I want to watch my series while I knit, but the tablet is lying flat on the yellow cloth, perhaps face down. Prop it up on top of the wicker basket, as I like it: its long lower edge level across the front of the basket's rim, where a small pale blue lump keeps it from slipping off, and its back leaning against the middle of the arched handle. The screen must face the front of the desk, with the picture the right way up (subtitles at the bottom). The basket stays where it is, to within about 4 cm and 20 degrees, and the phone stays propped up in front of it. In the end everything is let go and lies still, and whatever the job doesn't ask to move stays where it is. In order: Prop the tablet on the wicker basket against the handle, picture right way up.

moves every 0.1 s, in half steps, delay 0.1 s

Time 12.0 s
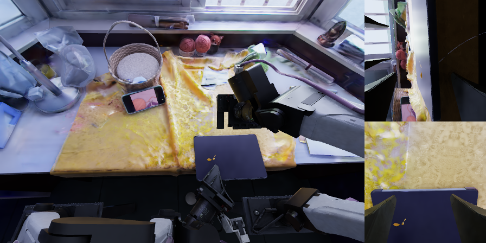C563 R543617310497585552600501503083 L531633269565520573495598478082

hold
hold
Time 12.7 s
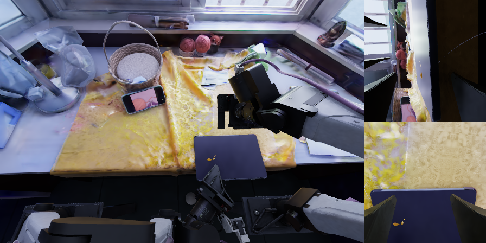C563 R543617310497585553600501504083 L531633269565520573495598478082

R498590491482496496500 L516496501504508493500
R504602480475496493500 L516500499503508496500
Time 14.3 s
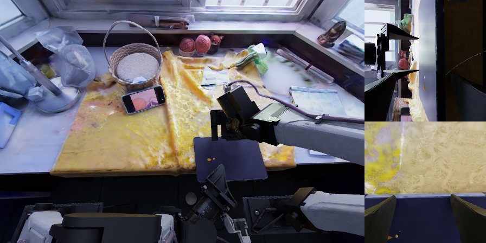C563 R542634305498589545600500506083 L536632270572514568500598481082

R511490496498504500500
R508470510504504499500
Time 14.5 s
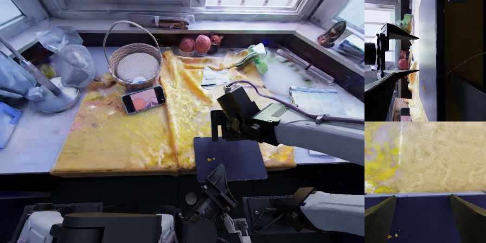C563 R543634304498590544600499506083 L536632270572514568500598481082

R504450521510504502500
R500444531514504503500
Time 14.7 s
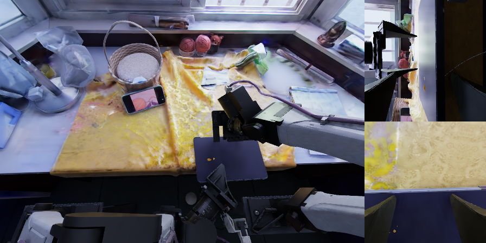C563 R543631304499590544600499506083 L536632270572514568500598481082

R501450525512502502500
R504462519508502500500
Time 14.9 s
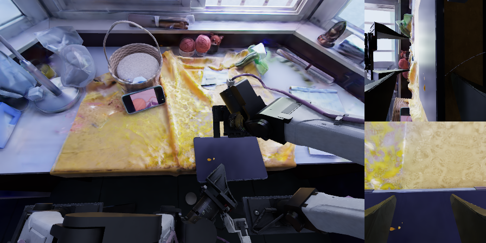C563 R542626306498588547600500505083 L536632270572514568500598481082

R505472515506502499500
R505476513506502499500
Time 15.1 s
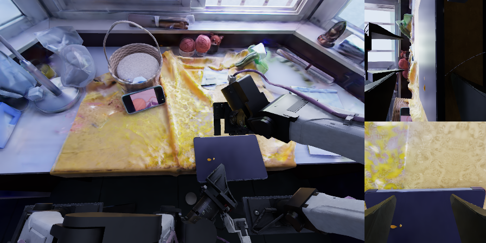C563 R542623307498587549600499506083 L536632270572514568500598481082

R506478511
R504480511504504501500
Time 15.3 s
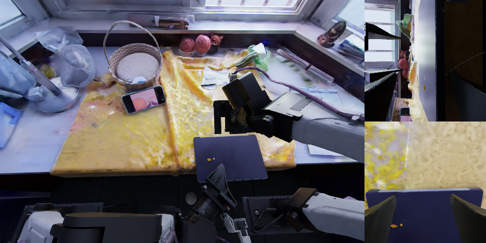C563 R542622307498586550600499506083 L536632270572514568500598481082

R503480513
R503480513506504501500
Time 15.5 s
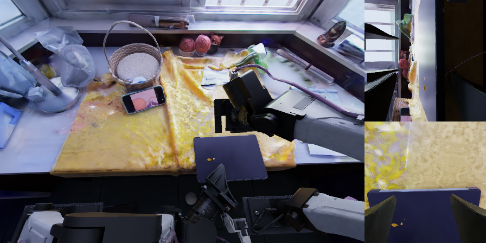C563 R542620308498586551600499506083 L536632270572514568500598481082

R504484511
R504488509
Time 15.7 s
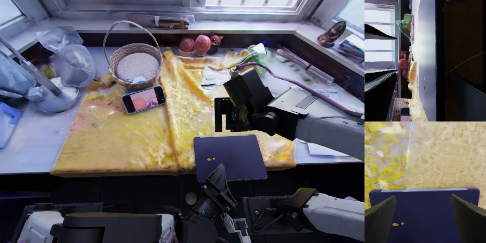C563 R542619308498585552600499505083 L536632270572514568500598481082

R505494507
R505496507
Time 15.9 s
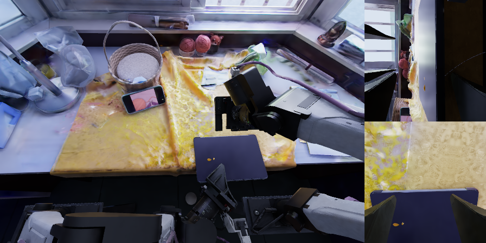C563 R542618309498585553600499505083 L536632270572514568500598481082

R503498505
R503498505
R503498505
R503498505
R504500503
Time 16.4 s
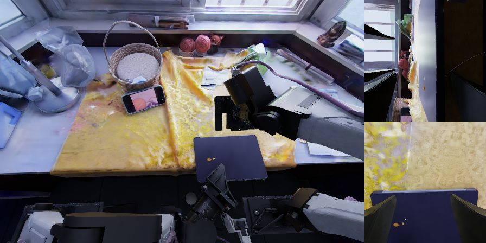C563 R542618309498585553600499505083 L536632270572514568500598481082

R504500501
hold
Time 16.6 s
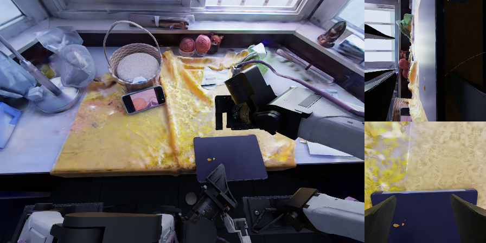C563 R543618309498585553600499505083 L536632270572514568500598481082

hold
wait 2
R506492501501496504495 L500500500500500500460
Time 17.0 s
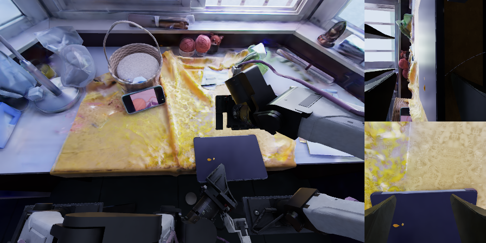C563 R543618309498585553600499504083 L536632270572514568500598481082

R512482502502492509495 L500498500500500500460
R524460503506484520492 L500496500500500500460
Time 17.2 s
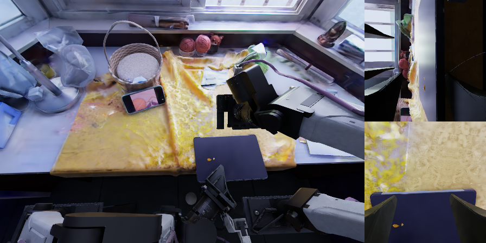C563 R544616310498584554600500504080 L536632270572514568500598480054

R531446498508474528494 L500492500500500498460
R518468492504474521500 L500488500500498498464
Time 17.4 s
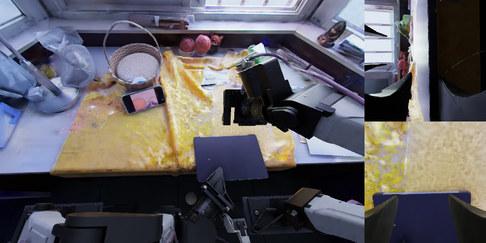C563 R547611312493582557600506504075 L536633270572514567499598480024

R512476484503466523494 L500484502500498498486
R514476482502460527494 L500486500497498495488
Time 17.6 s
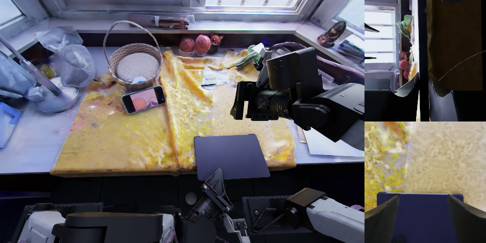C563 R550605313486578561599512508072 L536632270572514568498598482012

R511466486510456531495 L500484500497498495488
R493462486514450532500 L500482502497498495488
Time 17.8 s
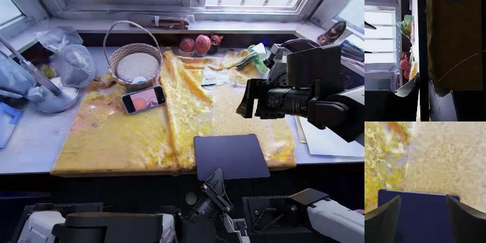C563 R554601314478575563598518513067 L536632270572514568498598482012

R473474484516446532500 L500480502497498495490
R466476487520446533500 L500478502495498495490
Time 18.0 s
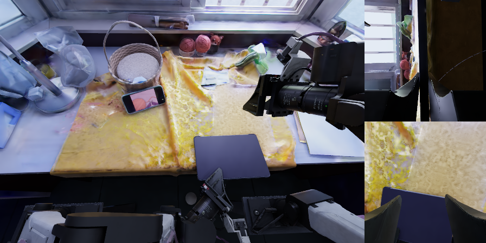C563 R556597314467569564595524522066 L536632270572514568498598482012

R461476484522446531500 L496462507495498495490
R461478482522446531500 L492448511495498495490
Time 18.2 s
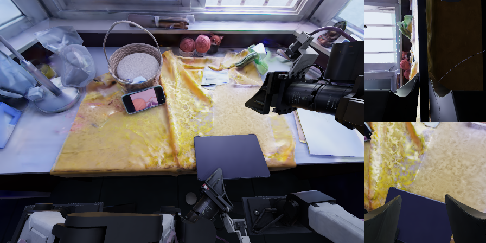C563 R555593315456562565590529533066 L536632270572514568498598482012

R459480483522448529500 L484424519495498493490
R459482481523450527500 L479406524497498493490
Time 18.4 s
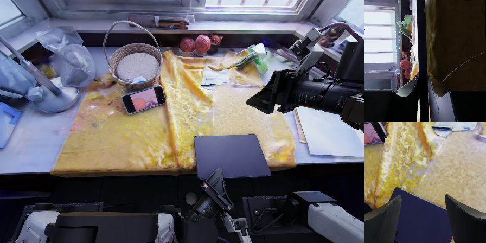C563 R554589315446553565584532544066 L535630270572515567497598481011

R462492478516460522500 L481410523500498492490
R464498478514462519500 L472402527494498489490
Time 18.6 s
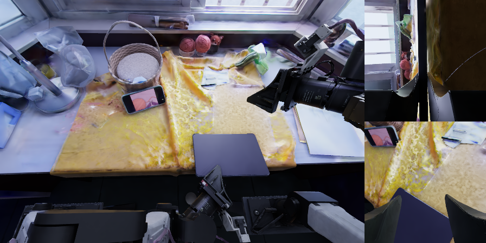C563 R552587316437545563578532554066 L534627272572518567495598479010

R465500480515464517500 L463396529490500488490
R469500481517466516500 L460382533487500483490
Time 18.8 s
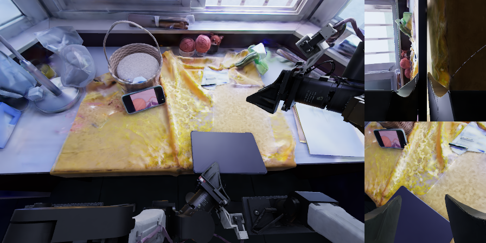C563 R551585316432539561573532561066 L531625274572522566492597477010

R469504481513468515500 L456380536484498478490
R471506482511470515500 L454376535481500475490
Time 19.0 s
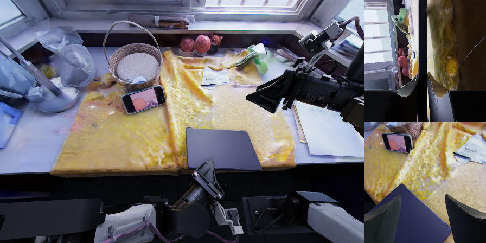C563 R549582316427533560568529567066 L526622277571527565489595472010

R473506482511470515500 L450372534479502473490
R477516481504476511500 L470382526486502470490
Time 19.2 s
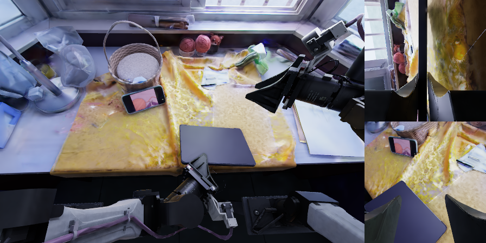C563 R548580316423527557563526573066 L520619280570533563488593465010

R475520481506474511500 L470384524486502470490
R474516486510472510500 L464390525483504474490
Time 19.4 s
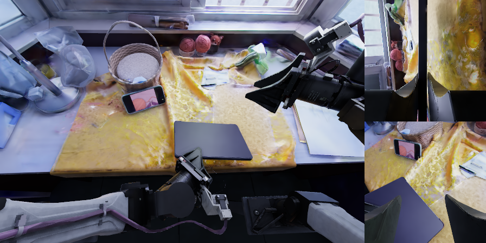C563 R547579316420523555559524577066 L517614283571535561491591460010

R473514484510470510500 L453388529481504475490
R471518482510470510500 L452378535483504472490
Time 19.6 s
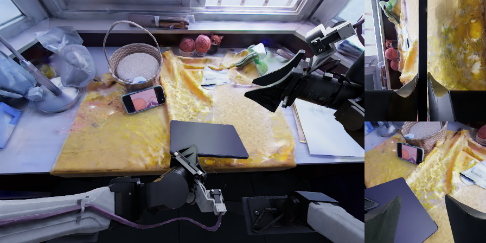C563 R546577316417518552555520581066 L512612284571540558489587453010

R469518481512470509500 L454372533484506470490
R468522479511470508500 L455374529484508470490
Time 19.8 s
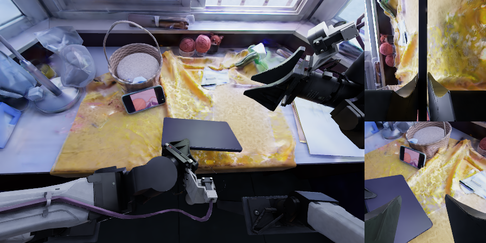C563 R544576317414512549551513585066 L506608288571544556491584446010

R472526478500476508500 L474390519490508471490
R470528477498476508500 L479386520492508472490
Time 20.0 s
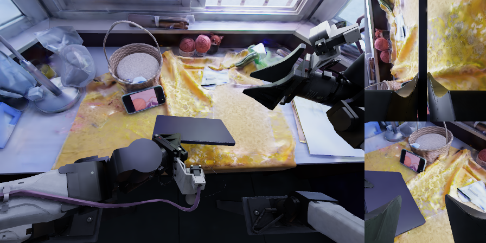C563 R543575317412508546547507588066 L500605291571548553492579439010

R468524479501474506500 L477378524489510473490
R464524478505472507500 L469360530490512471490
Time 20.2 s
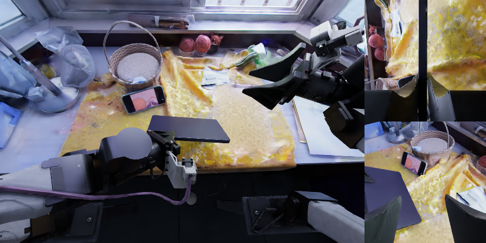C563 R542574317410505543544502590066 L496605292570552548491574433010

R470530477497476505500 L494354527501508465490
R475536474487480505500 L513364517509510465490
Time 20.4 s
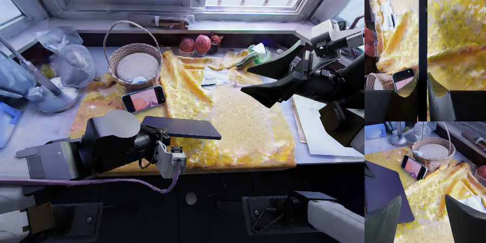C563 R541572317408501540540496592066 L490603295569556545492568427010

R472532478493480505500 L507364516507514469490
R466526478503476505500 L482358525498514471490
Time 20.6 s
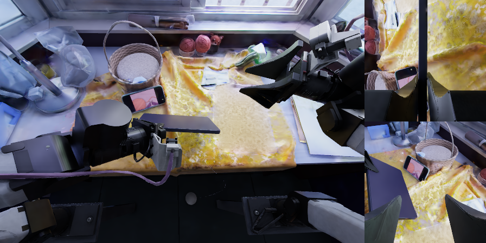C563 R540572317407499537537495593066 L489601296571556543493566425010

R470534479495478503500 L488358526506510471490
R472538478491478502500 L494346529511510468490
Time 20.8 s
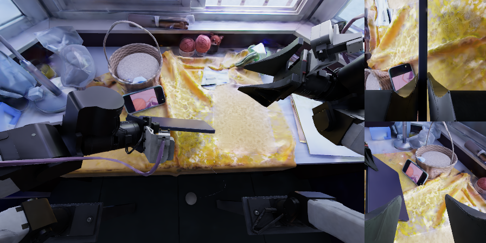C563 R538571317406496533534489593066 L484600298570560538494559420010

R463536480498478502500 L489342524509516469490
R455536480502476502500 L474344527502518470490
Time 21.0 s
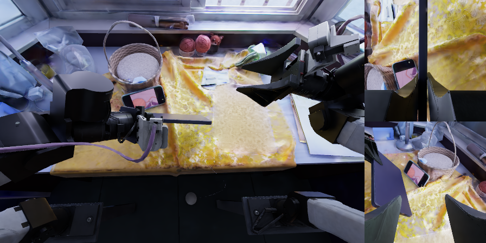C563 R537571317405495530531485594066 L482596300571560537496556417010

R463542480494480501500 L489358522512516472490
R463544482494480501500 L494358521514520472490
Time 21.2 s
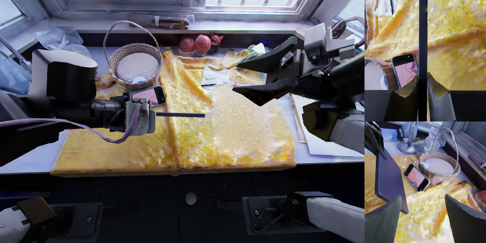C563 R534570317404493525526480594066 L477591304572561534499550413010

R469538481494484499500 L502378509513522476490
R453544482500480498500 L490380516507522477490
